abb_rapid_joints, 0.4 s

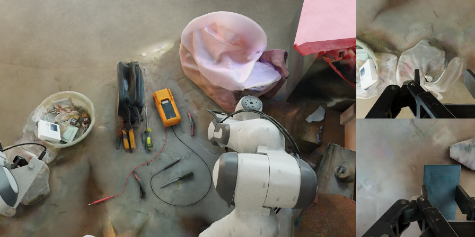R joints 11 3 -32 -154 0 156 72, 383 -409 55, -1 -2 -100, 100 -6 -1, 42. L joints 26 -52 -4 -153 -1 107 -32, 284 382 342, 6 8 -99, -81 59 0, 63. Camera -10 -74 1315, 39 -8 -92, -20 -98 0
T_ROB_R: MoveAbsJ [11.5,3.2,-31.9,-154.4,0.1,156.2,71.8], vmax, fine, tool0;
T_ROB_R: g_MoveTo 41.8;
T_ROB_L: MoveAbsJ [25.7,-51.6,-4.1,-152.8,-0.7,107.3,-31.6], vmax, fine, tool0;
T_ROB_L: g_MoveTo 62.7;

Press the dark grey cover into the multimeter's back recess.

T_ROB_R: MoveAbsJ [14.5,4.1,-27.0,-151.3,1.4,154.1,55.7], vmax, fine, tool0;
T_ROB_R: g_MoveTo 32.1;
T_ROB_L: g_MoveTo 62.1;
